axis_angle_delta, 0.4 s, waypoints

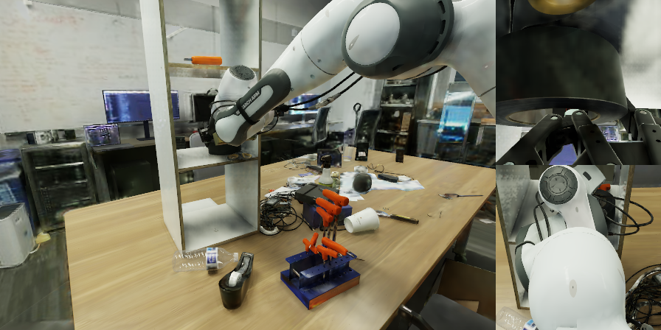R 884 -13 356, 73 -12 -67, 13 99 -4, 36. Camera 91 430 519, 76 -59 -27, -61 -79 -1

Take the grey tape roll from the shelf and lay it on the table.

position: -1.2 0.8 2.3; rotation: 1.00 -0.03 -0.01 1.8; gripper: 0.0
